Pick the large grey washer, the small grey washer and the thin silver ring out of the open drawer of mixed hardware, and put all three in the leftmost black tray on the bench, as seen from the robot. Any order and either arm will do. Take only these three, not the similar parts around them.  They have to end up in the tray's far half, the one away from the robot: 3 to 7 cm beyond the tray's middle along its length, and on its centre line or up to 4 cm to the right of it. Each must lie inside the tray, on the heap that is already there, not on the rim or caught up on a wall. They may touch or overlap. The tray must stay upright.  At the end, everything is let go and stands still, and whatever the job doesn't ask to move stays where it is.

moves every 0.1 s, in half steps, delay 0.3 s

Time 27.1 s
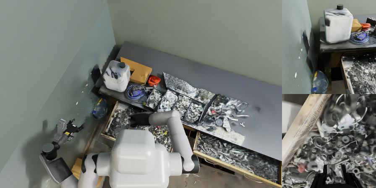C566 R474865318489599488474509596031e541746317 L389784323531556577592503460070e416761207

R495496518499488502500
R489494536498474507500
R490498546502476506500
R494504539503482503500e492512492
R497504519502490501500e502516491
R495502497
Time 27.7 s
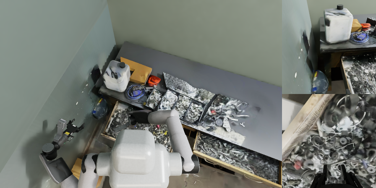C566 R473864320487598485465510593031e540745317 L389784323531556577592503460070e416761207

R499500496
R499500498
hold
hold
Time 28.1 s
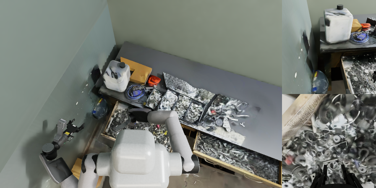C566 R472865325487598486458508590031e539746316 L389784323531556577592503460070e416761207

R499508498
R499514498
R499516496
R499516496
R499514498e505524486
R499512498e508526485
